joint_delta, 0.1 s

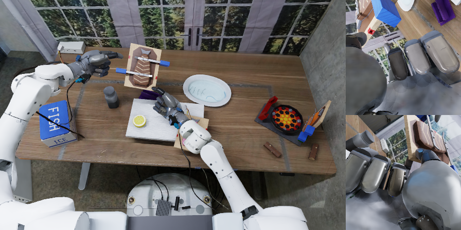R joints -59 -15 -24 -118 63 -20 -23, 553 61 254, 44 79 43, -47 -21 86, 8, tips -49 -152 232, -50 -168 231, -25 -143 134, -4 -144 128, 9 -151 122. L joints 28 62 18 -107 -61 43 -6, 637 188 337, 6 -97 -25, 63 23 -74, 36, tips -84 136 223, -82 179 223, -40 140 131, -21 144 128, -4 149 121. Camera -2 -2 986, 50 -2 -86, -1 -100 1

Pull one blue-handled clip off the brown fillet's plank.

R493453555465567437498492t500500500i500501500 L504514510489532485486502t500500500i500500500l500500500
